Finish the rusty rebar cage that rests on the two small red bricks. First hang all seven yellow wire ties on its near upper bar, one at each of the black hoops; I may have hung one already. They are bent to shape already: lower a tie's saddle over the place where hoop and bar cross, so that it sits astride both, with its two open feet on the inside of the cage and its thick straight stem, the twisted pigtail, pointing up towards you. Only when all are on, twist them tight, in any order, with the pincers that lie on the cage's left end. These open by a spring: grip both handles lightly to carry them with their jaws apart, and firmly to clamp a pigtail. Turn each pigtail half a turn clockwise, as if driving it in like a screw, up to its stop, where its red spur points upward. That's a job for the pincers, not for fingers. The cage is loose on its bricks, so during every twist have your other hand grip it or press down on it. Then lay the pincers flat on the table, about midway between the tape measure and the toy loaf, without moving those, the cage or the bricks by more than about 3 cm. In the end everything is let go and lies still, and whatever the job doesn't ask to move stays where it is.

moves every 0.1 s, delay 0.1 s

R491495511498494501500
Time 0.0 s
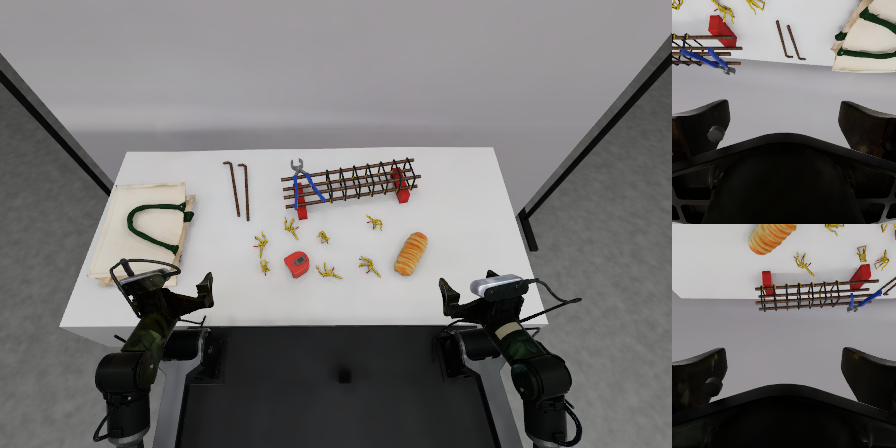C559 R568670318481546587402494481100 L423674318500552586400504498100

R482490522497489502500
R479487527497487502500
R476491530495488501460
R473498531492490499460
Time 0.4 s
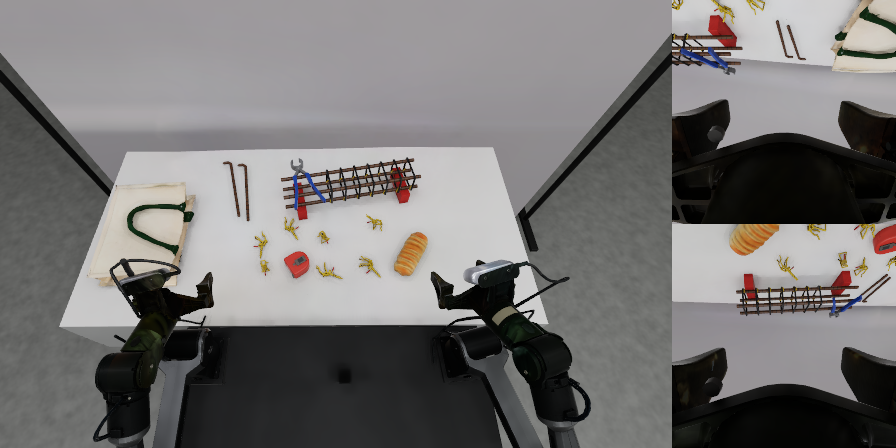C559 R561668324468550580406490468086 L423674318500552586400504498100

R473504532491491497460
R471509531491492496460
R469512529490493495472
R469514529490495494489
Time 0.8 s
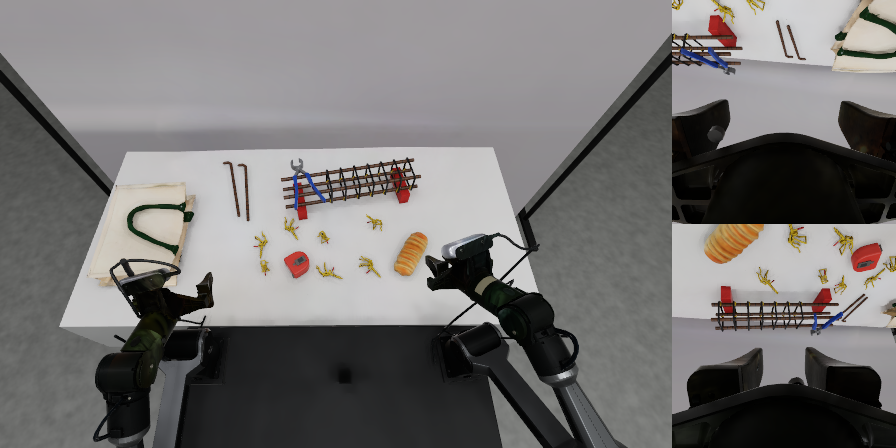C559 R552672332462562568409489459026 L423674318500552586400504498100

R480509523494498495500
R480510522495498495500
R476514523494497495500
R472519526492496494500
